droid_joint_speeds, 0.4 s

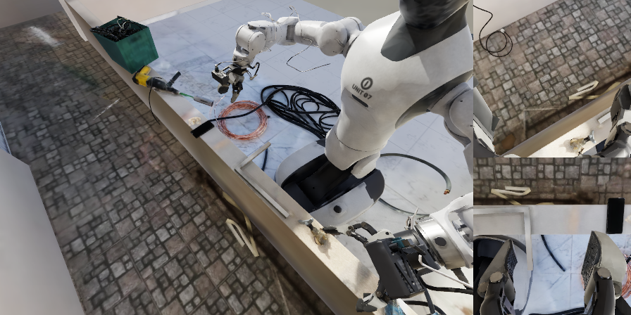R joints -79 -17 97 -117 -16 12 75, 427 -381 461, 52 11 -85, 21 -98 0, 71. L joints 33 -33 -73 -101 21 6 -74, 556 335 645, 77 -24 -59, -29 -96 1, 120. Camera 742 273 1092, -26 -47 -84, -87 49 0

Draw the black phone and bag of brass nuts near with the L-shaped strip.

[0.01, 0.20, -0.20, 0.02, 0.16, 0.08, -0.07, 0.42, 0.00, 0.00, 0.00, 0.00, 0.00, 0.00, 0.00, 0.00]
